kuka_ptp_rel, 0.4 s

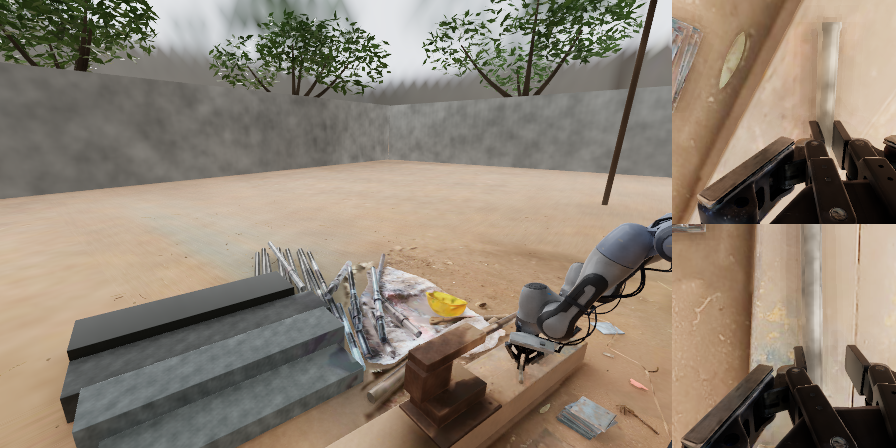R joints 32 31 9 -118 32 159 96, 473 125 136, 0 36 -93, 100 6 3, 36. L joints 6 18 3 -140 -5 158 74, 477 384 117, 0 0 -100, 87 49 -1, 14. Camera 6 1533 981, 81 -52 -28, -54 -84 0

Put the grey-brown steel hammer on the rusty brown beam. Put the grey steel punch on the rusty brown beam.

R: PTP_REL {A1 -10.16, A2 -1.15, A3 10.97, A4 -3.07, A5 14.39, A6 -7.73, A7 -31.74}
R: GRIP(35.8)
L: PTP_REL {A1 0.06, A2 0.33, A3 -0.05, A4 0.06, A5 -0.08, A6 0.27, A7 0.09}
L: GRIP(0.0)
